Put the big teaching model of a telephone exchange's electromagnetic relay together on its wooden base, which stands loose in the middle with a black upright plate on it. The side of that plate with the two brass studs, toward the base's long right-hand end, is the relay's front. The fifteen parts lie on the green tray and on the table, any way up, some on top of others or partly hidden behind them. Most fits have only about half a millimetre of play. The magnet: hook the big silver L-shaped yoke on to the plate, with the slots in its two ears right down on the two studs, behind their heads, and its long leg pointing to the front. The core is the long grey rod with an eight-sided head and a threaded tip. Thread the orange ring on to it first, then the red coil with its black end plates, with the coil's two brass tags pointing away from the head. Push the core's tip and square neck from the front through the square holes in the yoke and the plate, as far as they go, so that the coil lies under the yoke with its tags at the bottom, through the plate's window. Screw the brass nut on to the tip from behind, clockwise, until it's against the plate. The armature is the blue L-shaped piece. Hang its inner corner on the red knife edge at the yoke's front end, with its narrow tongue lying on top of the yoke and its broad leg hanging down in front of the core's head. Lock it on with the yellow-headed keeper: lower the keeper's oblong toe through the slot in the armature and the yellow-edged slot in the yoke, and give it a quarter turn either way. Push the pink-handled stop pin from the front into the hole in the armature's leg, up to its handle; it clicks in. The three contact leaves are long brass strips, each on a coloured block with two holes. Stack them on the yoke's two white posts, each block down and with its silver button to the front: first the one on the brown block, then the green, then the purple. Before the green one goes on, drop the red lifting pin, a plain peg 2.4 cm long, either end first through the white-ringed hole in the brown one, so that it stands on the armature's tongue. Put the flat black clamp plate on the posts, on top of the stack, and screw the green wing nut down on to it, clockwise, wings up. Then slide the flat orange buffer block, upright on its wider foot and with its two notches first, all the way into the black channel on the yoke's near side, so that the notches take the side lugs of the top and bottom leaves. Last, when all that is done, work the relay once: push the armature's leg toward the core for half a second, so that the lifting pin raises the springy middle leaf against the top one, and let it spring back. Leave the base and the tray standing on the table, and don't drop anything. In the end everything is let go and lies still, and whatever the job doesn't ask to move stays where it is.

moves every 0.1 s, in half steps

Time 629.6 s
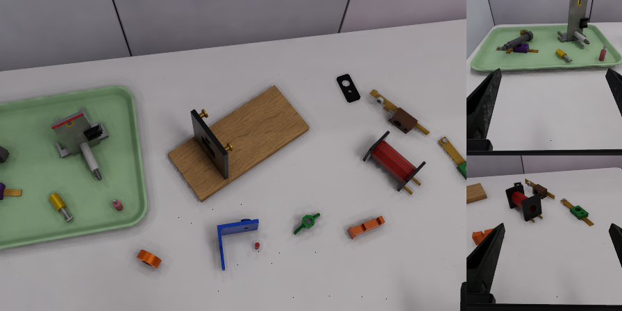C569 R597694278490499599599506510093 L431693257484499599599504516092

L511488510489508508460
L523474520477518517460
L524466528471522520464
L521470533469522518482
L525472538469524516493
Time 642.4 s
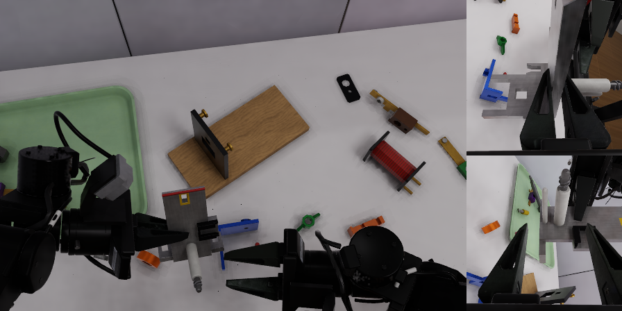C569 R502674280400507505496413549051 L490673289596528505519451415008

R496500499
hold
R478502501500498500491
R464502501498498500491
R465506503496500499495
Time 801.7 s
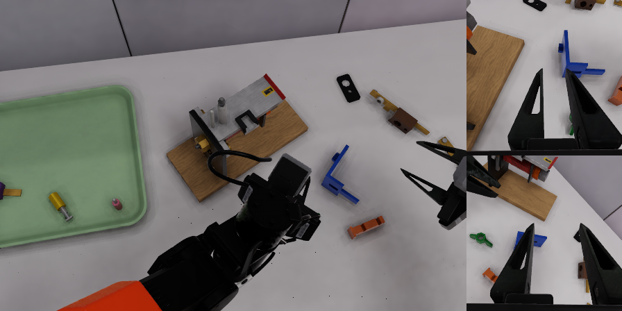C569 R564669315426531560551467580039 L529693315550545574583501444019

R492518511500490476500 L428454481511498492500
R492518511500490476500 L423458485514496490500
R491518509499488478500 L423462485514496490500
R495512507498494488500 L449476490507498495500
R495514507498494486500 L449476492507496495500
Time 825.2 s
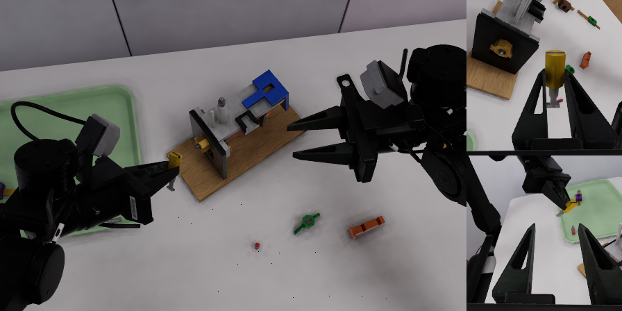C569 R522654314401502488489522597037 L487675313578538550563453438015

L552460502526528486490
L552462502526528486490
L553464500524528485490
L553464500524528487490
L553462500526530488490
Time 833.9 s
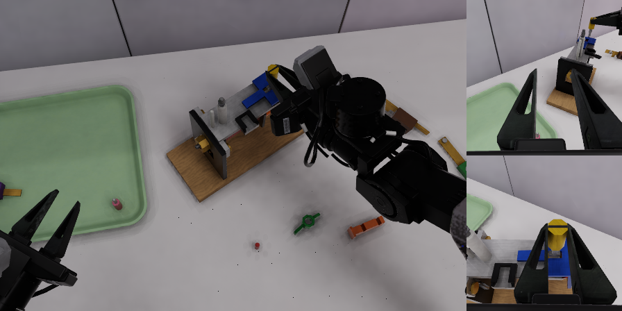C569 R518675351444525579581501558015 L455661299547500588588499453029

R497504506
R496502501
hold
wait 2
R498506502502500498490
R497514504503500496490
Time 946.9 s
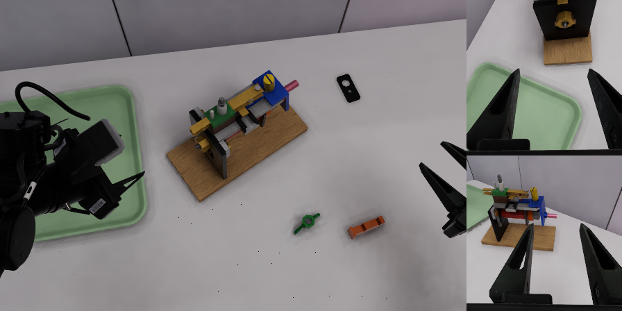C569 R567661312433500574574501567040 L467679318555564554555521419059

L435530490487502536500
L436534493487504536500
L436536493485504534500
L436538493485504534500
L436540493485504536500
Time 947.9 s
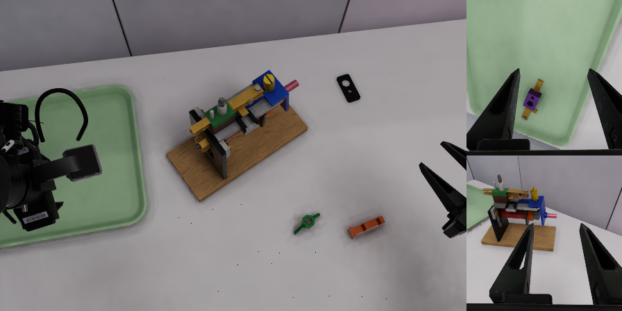C569 R567661312433500574574501567040 L434695313505594533528530409059

L441542491483506536500
L440540493483506534500
L442540495483508534500
L442538497481508534500
L445536502479508531500
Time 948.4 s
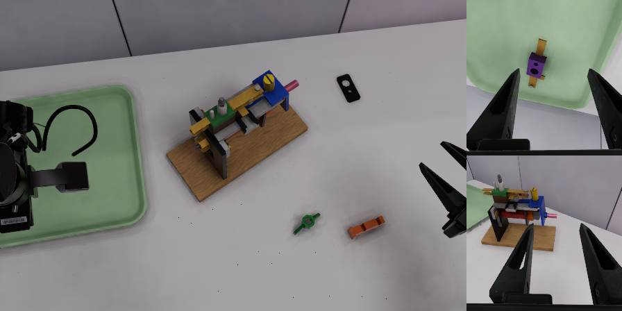C569 R567661312433500574574501567040 L419703312476595521513524404059

L447534506479508531500
L469526506487506518500
L476520513486506514500
L471516516484508516500
L471520520484506516500
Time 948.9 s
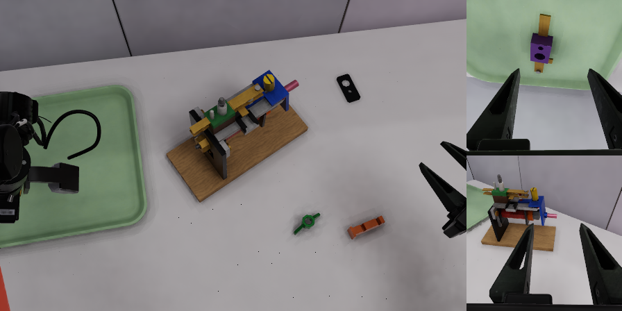C569 R567661312433500574574501567040 L410706315460591511503514401059

L482518510489504508500
L488514510489504506500
L486508510489504508500
L486510514489504506500
L488514510489504506500
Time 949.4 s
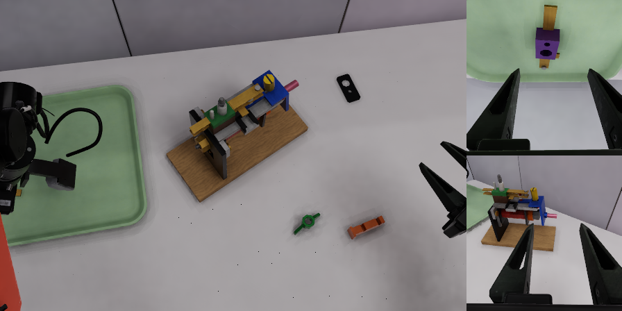C569 R567661312433500574574501567040 L407708318454589506499506400059

L488512510491504507500
L488510510491504505500
L488508510491504505500
L493508505493502503500
L498508502
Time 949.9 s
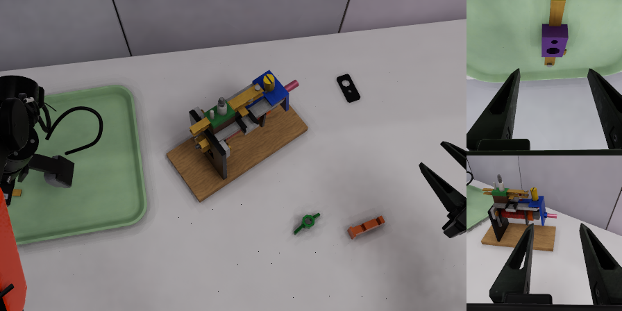C569 R567661312433500574574501567040 L405709320450587502496501400059

L498504500
hold
hold
hold
L490522499500500502489
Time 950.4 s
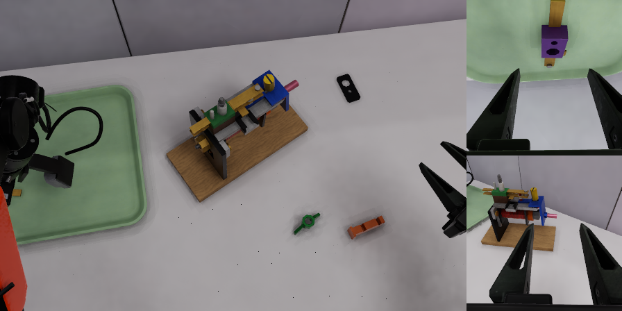C569 R567661312433500574574501567040 L405710320450587502496501400057

L484536500500502502489
L484536496500502502493
L486528496
L488522496500500500500
L490518499
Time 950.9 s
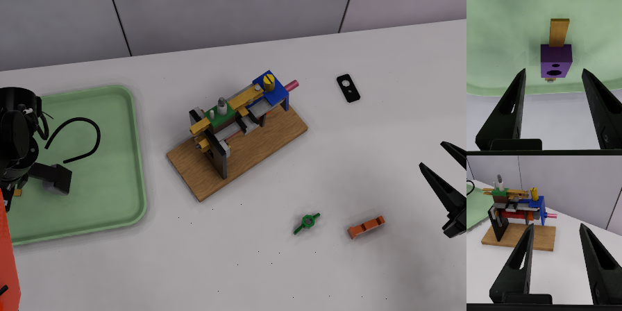C569 R567661312433500574574501567040 L401717320449586503495500400049

L492516499
L496512499
L496512497
L496512499
L492514499
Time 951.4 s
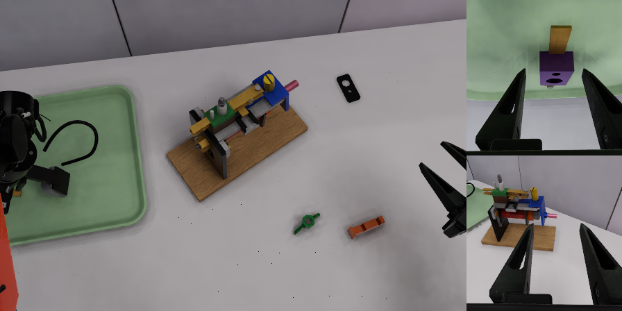C569 R567661312433500574574501567040 L400720320449586503495500400049

L492514501
L494512499
L498508498
L500504498
L502502500498500498460
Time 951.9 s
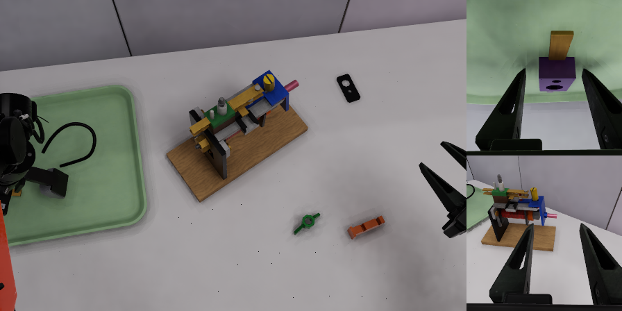C569 R567661312433500574574501567040 L399721320449586502495500400042

L500500500500500498460
L500502500500500500466
L500500500500500500476
L502500500500500500476
L502500500500500500476
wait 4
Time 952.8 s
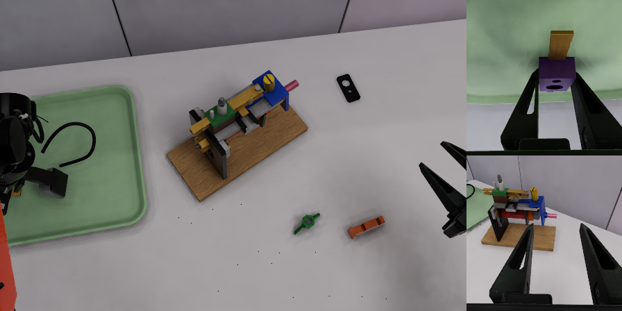C569 R567661312433500574574501567040 L399721320449586502495500400026

R471502494492500511522 L500472500
R441504487484500524522 L500442500502498498490
R444506484487494520512 L499444504
R445510486485494520500 L518444501509498491490
R437510489480498525500 L537444495511496481490
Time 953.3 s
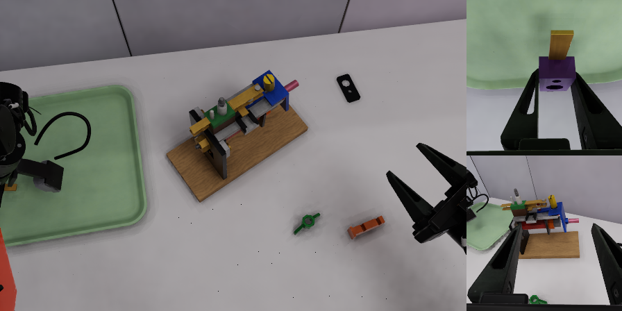C569 R556661310434496575572522565061 L401712319454589502497501400026

R444510486485496518500 L531450496510496485490
R443514488485496516500 L537458497511496481490
R435510486482498524500 L548466491512494473490
R445512488485494518500 L537472493511496481490
R443518490483494518500 L537466493513494482490
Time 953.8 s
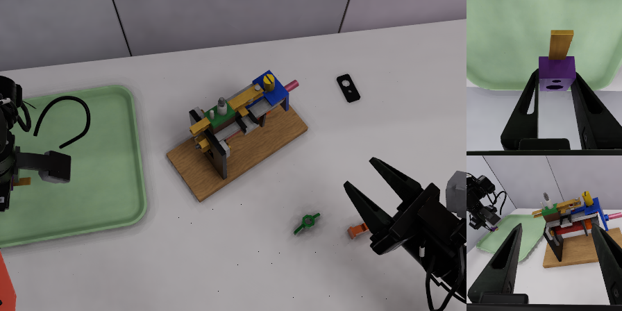C569 R543661307433492574564544563061 L411704317470595508504509401026

R435514490480498523500 L550464491514492474490
R443516490485496516500 L537470493511496481490
R441520491485496516500 L538468491511496481490
R433514490480498523500 L548468487512494473490
R441516489485496516500 L538470489509496479490
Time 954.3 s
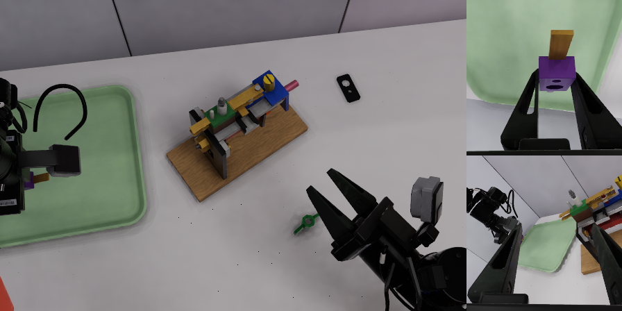C569 R529662304434489574552564557061 L421698315490598515512516402026

R439518491485498516500 L538466489511496479490
R431512490480498523500 L548466491514492474490
R439514489485496516500 L537470493511494481490
R439518491485498516500 L540468492513496482490
R431512490482498524500 L550466489514494474490
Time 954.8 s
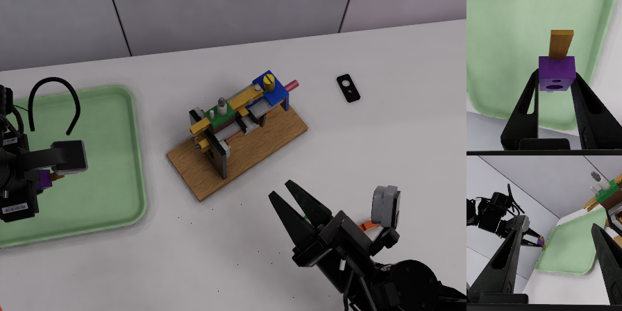C569 R516663301436486575537580547061 L432693313509597523522521405026

R441512489487496516500 L538472489511496479490
R439518491485498516500 L538468489511496479490
R431514488480498523500 L548466487512494473490
R441512487487496518500 L538470489511496481490
R439518489485498516500 L540468490513496480490
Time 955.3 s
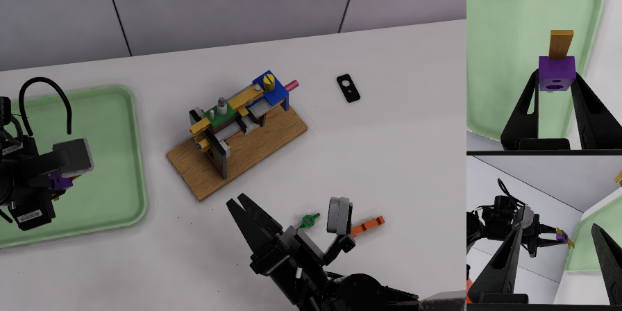C569 R503664299437484576521591536061 L442686311526591532531523408026

R431514490480500523500 L552466490514492472490
R441510487487498518500 L538472487511496479490
R441516489487498516500 L539468485513498482490
R431514488482498524500 L550464487514494474490
R441512487487496518500 L540470488511496479490
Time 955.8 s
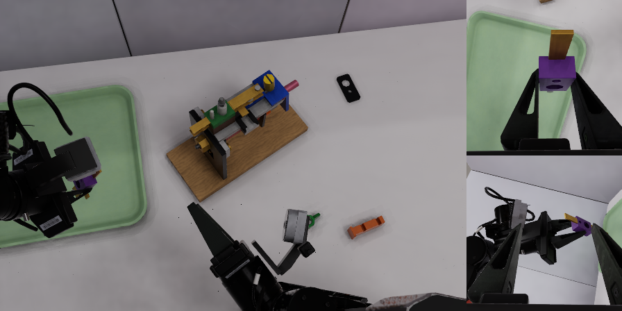C569 R489665296439482577501597524061 L453680310542581542542524412026

R441518487487498516500 L541468486511496479490
R433514488482500524500 L550464487514494474490
R444512486487498518500 L540470488513498480490
R469518493495498505500 L537470485513498482490
R490512499 L540470488511494479490
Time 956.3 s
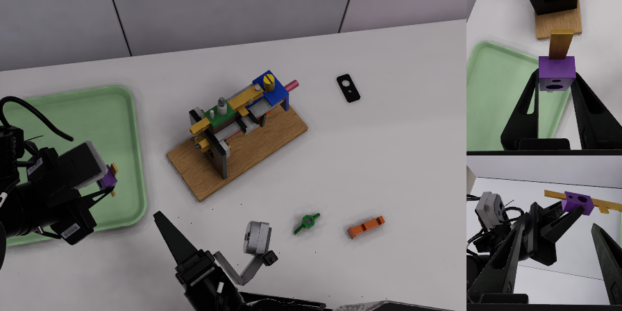C569 R479667294441481578488598515061 L463674308553568551552522417026

L541472486511496479490
L526478488508500487490
L520482491507500491490
L521484495506498489490
L521484493506498489490
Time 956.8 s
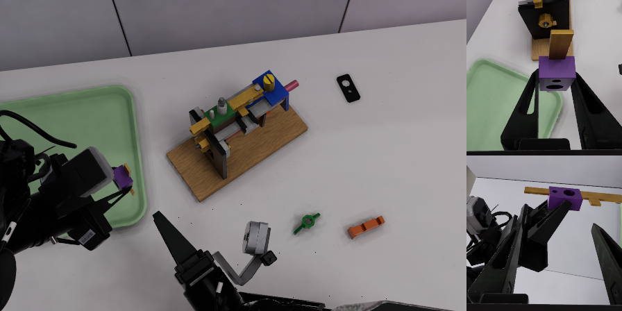C569 R479667294441481578488598515061 L469670307558559556557520420026

L517486492505500491490
L517486492507500493490
L515488494505498493490
L515486494505500493490
L513488494505500493490
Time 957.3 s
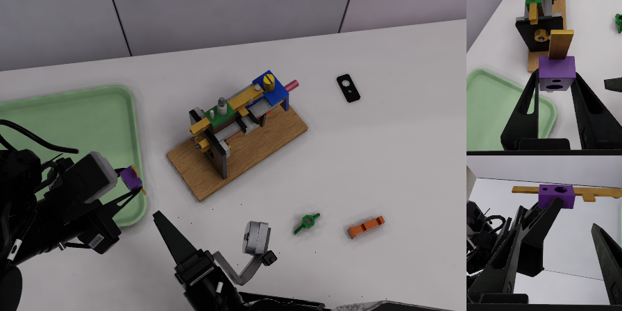C569 R479667294441481579488598515061 L472668306562553558559518421026

L509492495
L505494497
L502494498
L502496498
hold
L502496498
hold
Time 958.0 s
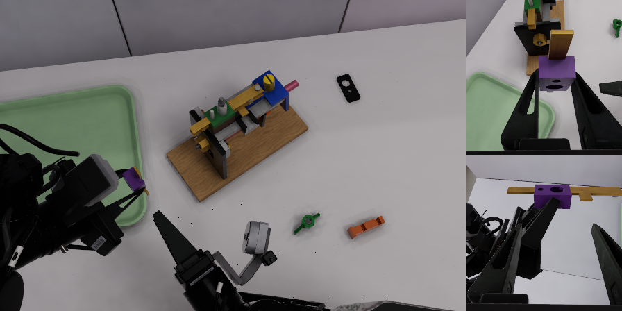C569 R479667294441481579488598515061 L473667305563551559559518421026

hold
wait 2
R489494519498500498493
R481488532498502498493
R483486534500502500495
R482492526
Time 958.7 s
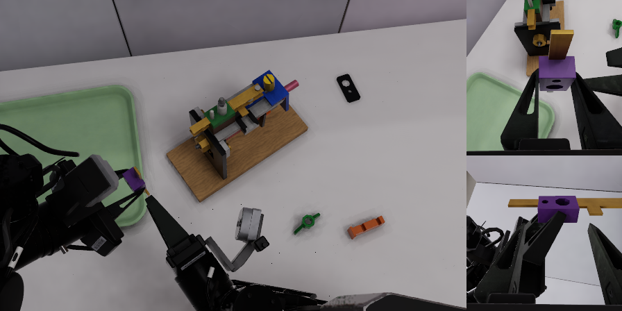C569 R476664298442482579488598514055 L473667305563551559559518421026

R483498520
R485500518
R488500512
R488500512
R488500512
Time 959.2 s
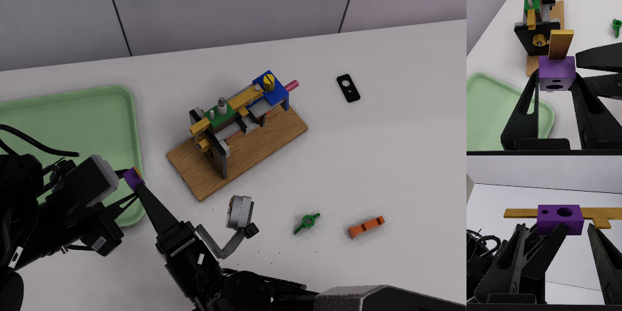C569 R473663302442482579488598514055 L473667305563551559559518421026

R490500513
R490502513
R491502509
R495502505
hold
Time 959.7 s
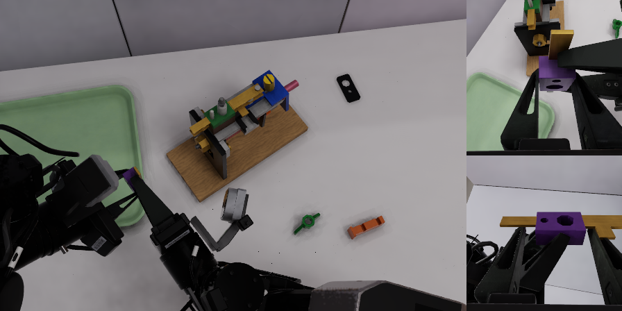C569 R472663304442482579488598514055 L473667305563551559559518421026

R498502500498498498460
R498502500498498500460
R500498500500500500460
R500500500500500500461
R500500500500500500461
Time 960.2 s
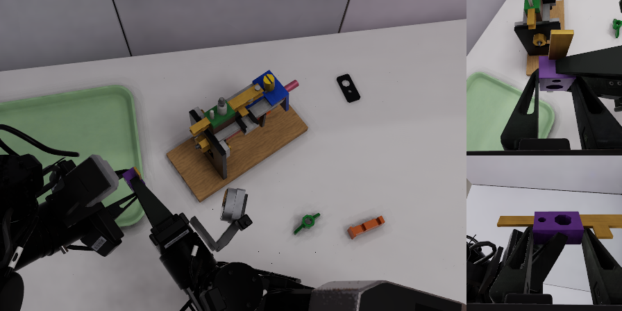C569 R471664304442483579488598513040 L473667305563551559559518421026

R500500500500500500461
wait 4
L500500502500500500515
L500500502500500500515
L500500500500500500513
hold
hold
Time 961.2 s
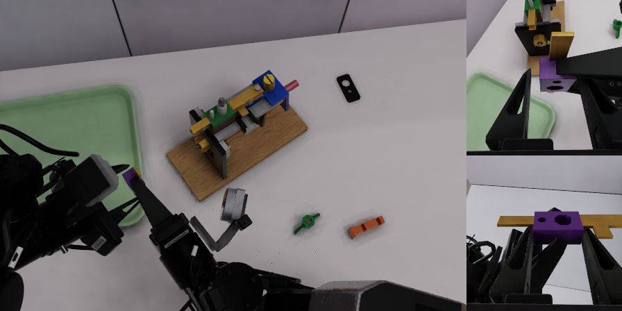C569 R471664304442483579488598513040 L473667305563551559559518421039

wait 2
L482488485
L466474471
L457462465
L455458463
R515494508508502485490 L463474478510488489500
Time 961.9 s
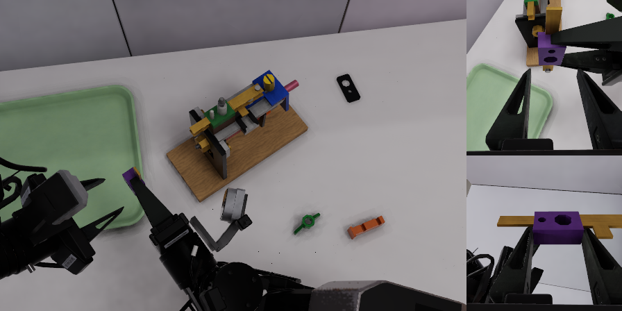C569 R471664304441483579490599514040 L466661299563550559559518422040

R532490517519506470490 L469488493516478476500
R545484525521508467490 L475502494516478472500
R547476521521508469490 L473502492518478474500
R545476521521508469490 L473502492518478474500
R545478521521506471490 L473502492518478474500
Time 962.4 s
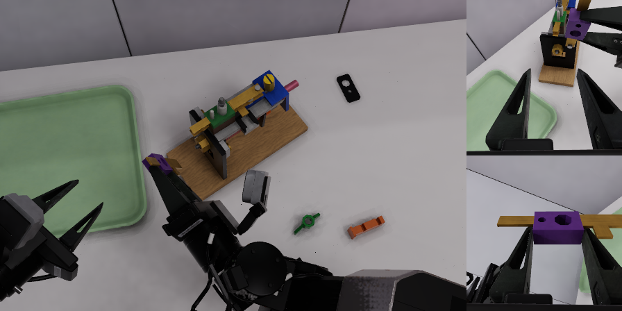C569 R480663310441486580521592532040 L460660299559526576577511437040

R543482523519506470490 L475502494518478474500
R543484525519508468490 L475504494518478474500
R539486524521506469490 L475506494516478472500
R539488526521506469490 L475506494516478472500
R536494528519506466490 L484506496510486485500
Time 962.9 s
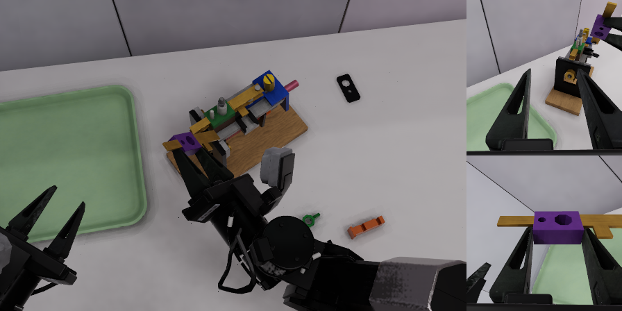C569 R488661316442489580549574546040 L455660299548501588588499452040

R534496527519506466490 L494508497
R530496529519506468490
R528498530519504468490
R523506534519504466490
R521512537519504466490
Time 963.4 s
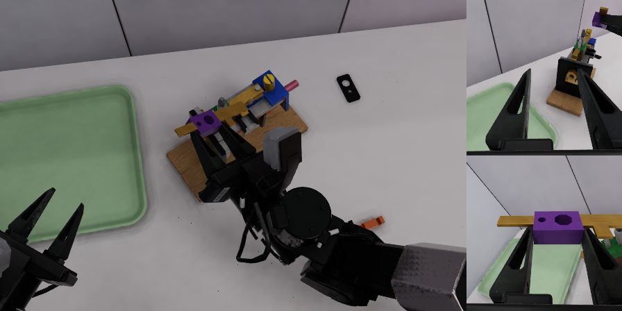C569 R494663324442493581570546554040 L455661299547500588588499453040

R517518537517504466490
R514518541517504466490
R511518538517502468490
R507518533512502473490
R504516527509502479490
